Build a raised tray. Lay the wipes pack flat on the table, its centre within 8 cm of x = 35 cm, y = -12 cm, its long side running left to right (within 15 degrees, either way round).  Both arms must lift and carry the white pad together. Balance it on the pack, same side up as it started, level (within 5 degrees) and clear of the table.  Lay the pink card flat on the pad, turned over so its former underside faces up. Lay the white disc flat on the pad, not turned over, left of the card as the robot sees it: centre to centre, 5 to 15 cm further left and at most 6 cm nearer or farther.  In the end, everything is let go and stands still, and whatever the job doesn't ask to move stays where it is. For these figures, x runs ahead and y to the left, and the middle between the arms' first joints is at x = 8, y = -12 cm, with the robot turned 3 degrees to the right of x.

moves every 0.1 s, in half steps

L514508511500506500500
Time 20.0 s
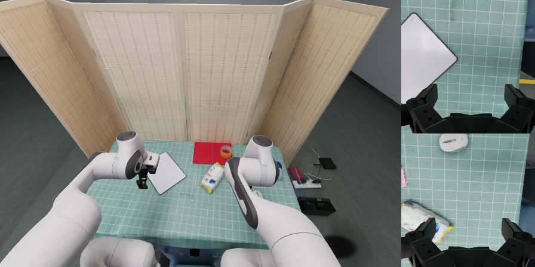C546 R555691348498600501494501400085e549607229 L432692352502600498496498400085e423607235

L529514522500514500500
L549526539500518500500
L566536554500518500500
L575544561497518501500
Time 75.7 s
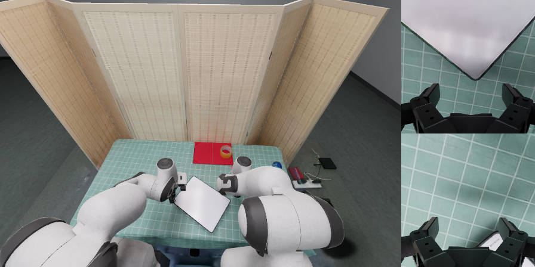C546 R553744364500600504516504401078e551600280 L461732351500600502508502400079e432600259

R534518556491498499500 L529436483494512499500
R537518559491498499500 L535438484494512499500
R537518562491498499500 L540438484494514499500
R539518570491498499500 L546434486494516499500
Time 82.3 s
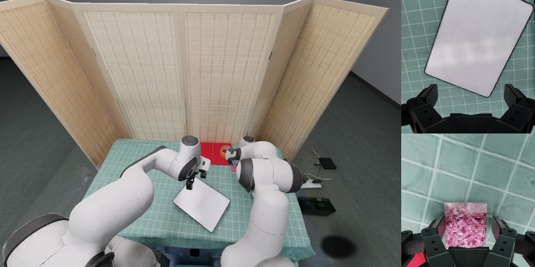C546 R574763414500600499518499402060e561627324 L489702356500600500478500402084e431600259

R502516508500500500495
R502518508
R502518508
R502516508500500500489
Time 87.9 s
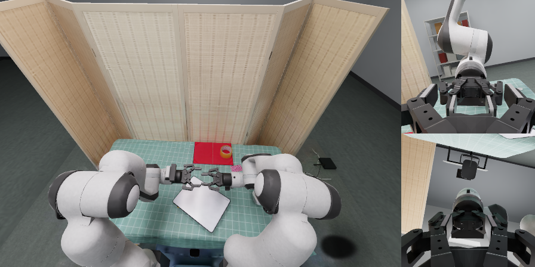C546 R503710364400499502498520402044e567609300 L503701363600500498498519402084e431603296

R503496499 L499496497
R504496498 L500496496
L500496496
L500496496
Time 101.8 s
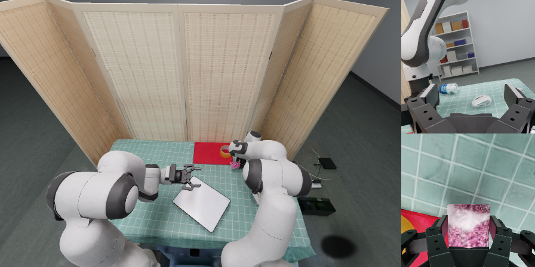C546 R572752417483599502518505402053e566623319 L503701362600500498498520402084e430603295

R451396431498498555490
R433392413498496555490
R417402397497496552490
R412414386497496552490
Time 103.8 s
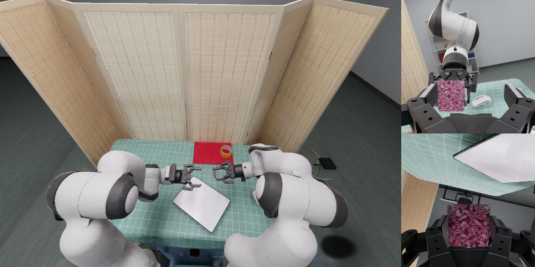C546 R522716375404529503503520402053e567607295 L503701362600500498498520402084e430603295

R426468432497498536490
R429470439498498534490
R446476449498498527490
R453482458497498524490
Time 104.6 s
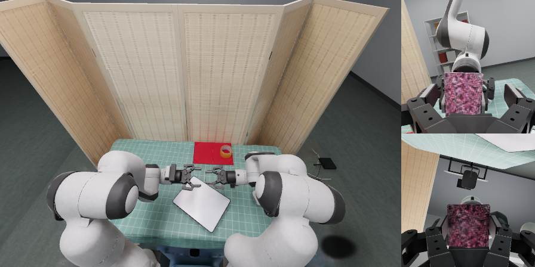C546 R509711368400507504498522402053e567608297 L503701362600500498498520402084e430603295

R471492475497496517490
R469492477496496514490
R469492477497496510490
R468492479496496507490
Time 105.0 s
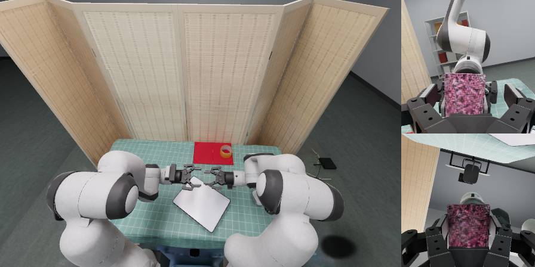C546 R506711367400502504497522402053e569609299 L503701362600500498498520402084e430603295

R474492477497496505490
R480494479495496504490
R487494478496496502490
R489496479496496502490
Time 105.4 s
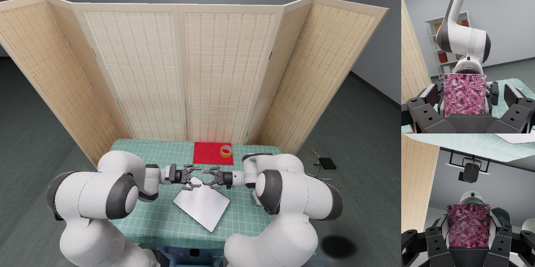C546 R504711367400501504497522402053e568609299 L503701362600500498498520402084e430603295

R489496479496496502490
R489496479496496502490
R491494480
R495494485
R498494492
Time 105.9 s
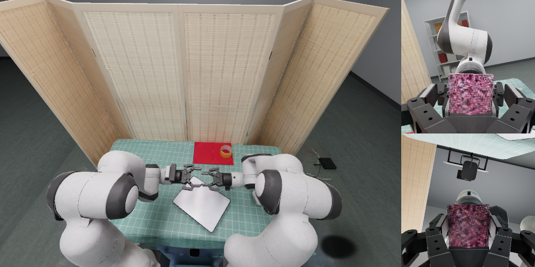C546 R503711365400500502498520402053e568609299 L503701362600500498498520402084e430603295

R502496497
R503496499
R504496500
hold
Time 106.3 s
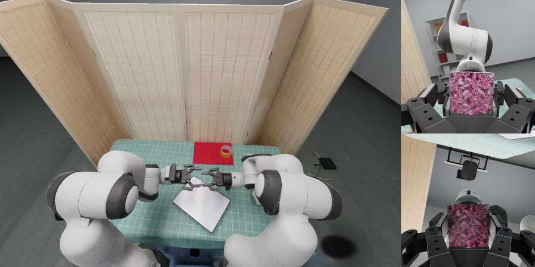C546 R503710364400500502498521402053e567609299 L503701362600500498498520402084e430603295

hold
hold
hold
hold
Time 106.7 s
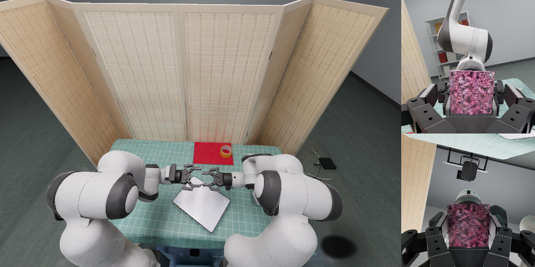C546 R503710364400500502498521402053e567609298 L503701362600500498498520402084e430603295

hold
hold
L500500500500500500482
L500500500500500500482
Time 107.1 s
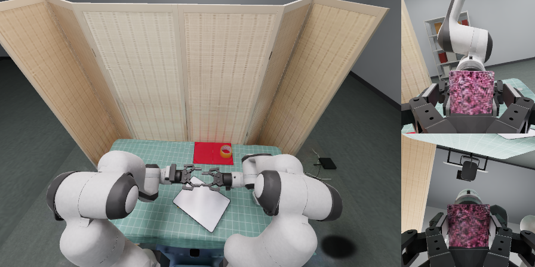C546 R503710364400500502498520402053e567609298 L503701362600500498498520402076e430603295

L500500500500500500471
L500500500500500500480
L500500500500500500480
L500500500500500500489
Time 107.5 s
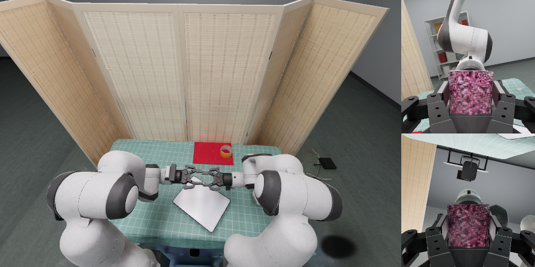C546 R503710364400500502498520402053e567609298 L503701362600500498498520402053e430603295

L500500500500500500491
L500500500500500500491
L500500500500500500491
hold
R498502499500500500517
R498502499500500500517
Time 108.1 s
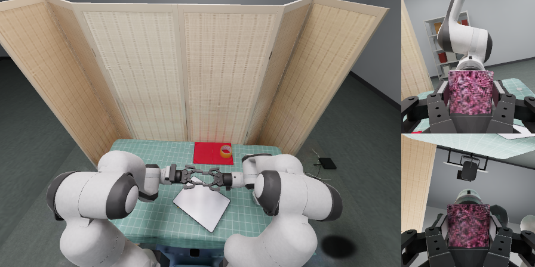C546 R503710364400500502498520402054e567609298 L503701362600500498498520402053e430603295

R498502499500500500526
R500502500500500500518
R520504498500498488506 L498506496501500514490
R538506495499498474500 L495510492502500532490
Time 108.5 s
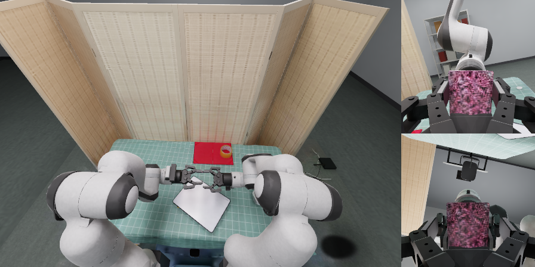C546 R503710364400501502499520402079e567608298 L502703363600503498498519402053e430602294

R567512486499498467495 L502514485502500539490
R587516480499498462500 L510506476502502539490
R598518473499500462500 L517504468502502536490
R575516475501500471500 L513502466501500526490
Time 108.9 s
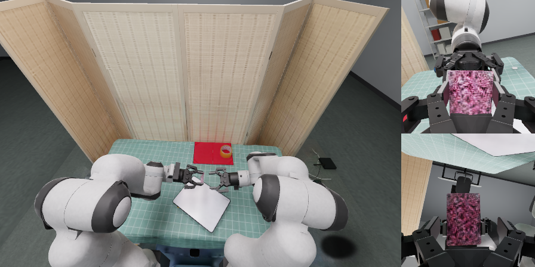C546 R514711362401515500503520402074e564605292 L504706362598522498494519402053e428601288

R574520470500500472500 L513510463501500526490
R574526463499500471500 L511516462501500529490
R584532457498500468500 L511522462501500533490
R570526465498500473500 L509514466501500526490
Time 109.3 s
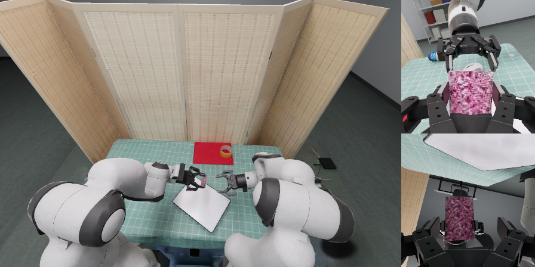C546 R525714358403526499506519402074e563603288 L507709360594535498491518402053e427600283

R572526462499500471495 L508514467501500526490
R576530459500500469495 L508518467501500529490
R583534454499500467500 L508524467501500533490
R568526461499502474500 L507518469502500527490
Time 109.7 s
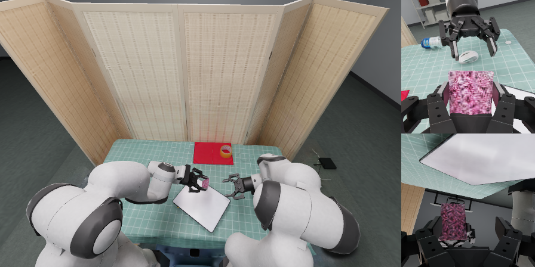C546 R535718353407537498509518402070e561602284 L510713357588547498488517402053e427599280

R570526461499502474500 L506518471502500527490
R573530455500500472500 L505522473501498529490
R584536450501500468500 L505526473502498532490
R567528459499500474500 L503518476502500527490
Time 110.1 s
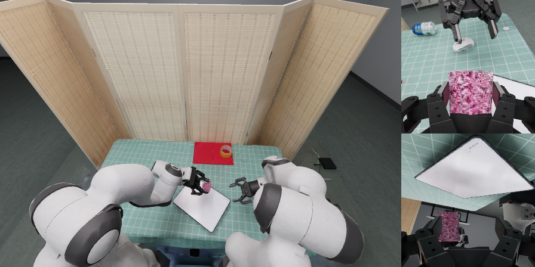C546 R545722347412547498511516402070e560601281 L512717355581559498486515402053e429599279

R568530457500500472495 L503520479502500527490
R572532454501498471495 L503522483503500530490
R580538448501498468500 L505526484504498533490
R565528457501498475500 L505520487503498525490
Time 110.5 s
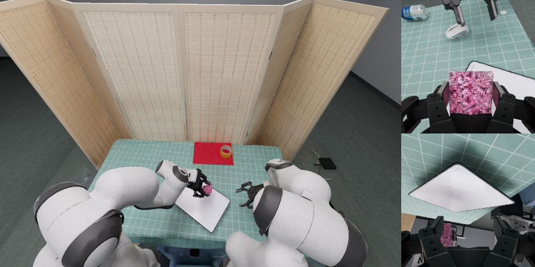C546 R553725342417556497514514402065e559601278 L513720353573568498484514402053e430599278

R569530455504500474500 L507524488502498527490
R573534453503498472500 L505532491501498529490
R581538446502496469500 L505538491501498533490
R564530455503496476500 L506534494502500527490
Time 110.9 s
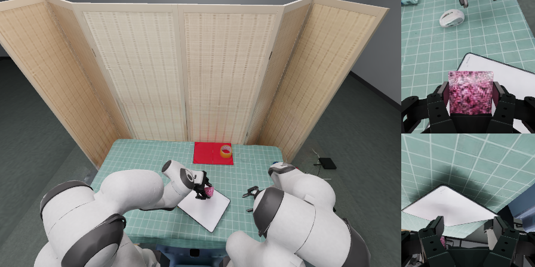C546 R565730336425566496515511402065e558600276 L515724351562578498482512402053e432599278

R564532455505496475494 L507536497501500529490
R571536452505496473494 L504540498502498532490
R580540445504496470500 L504544498503498534490
R564532452503496476500 L507536497502498527490
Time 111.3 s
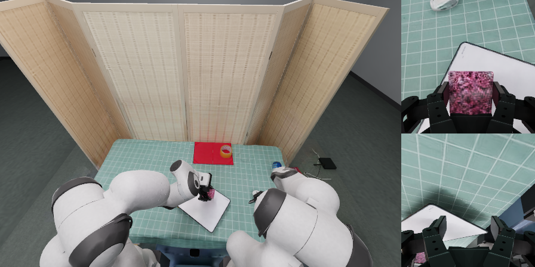C546 R574735330433574495517509402058e558600274 L516728350550586498480509402053e436600280

R564532452504496474500 L507538497502498527490
R569536451505494473500 L504540498502498527490
R578540444504494470500 L503544499502498532490
R563532454503496476500 L503536499502498524490
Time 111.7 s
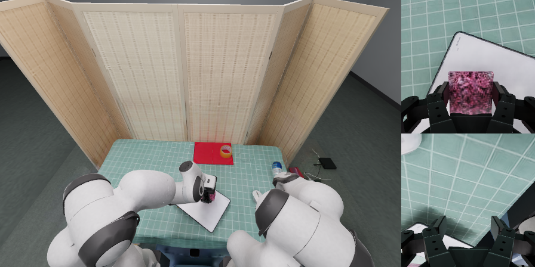C546 R583739324442581495518507402058e558600273 L516733348537593498478507403053e439601283

R564534452503496476500 L504536500503498525490
R568538450502494473500 L503540502502498527490
R575544445503494472500 L503544502503498530490
R560536454503494476500 L503536502503498523490
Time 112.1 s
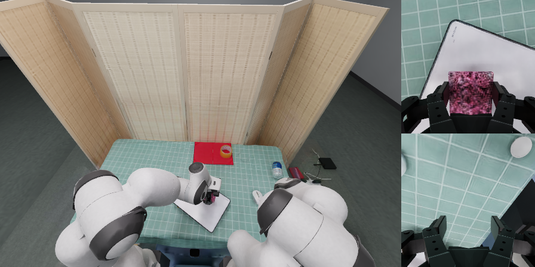C546 R593744318452588495519505402058e559600272 L517738348524597499478505403053e443602286

R561540453502494478500 L504538500502498524490
R565546450501494475500 L503540499501498526490
R570552449502494473500 L502540497499498529490
R557548455501494479500 L499534497497498524490
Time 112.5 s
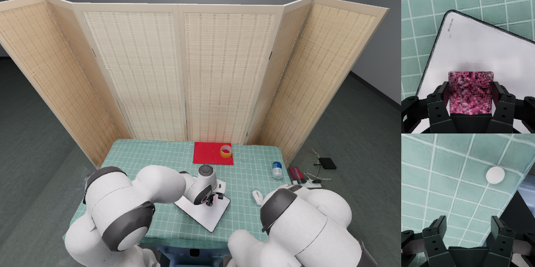C546 R601749312463593495520502402058e561600272 L518743348512599501477504403053e447604290

R549548462501494482500 L497532501498498520490
R543546467500494484500 L495528501497498517490
R538544472499494486500 L492526502498498515490
R534540474500494488500 L493522500497500512490
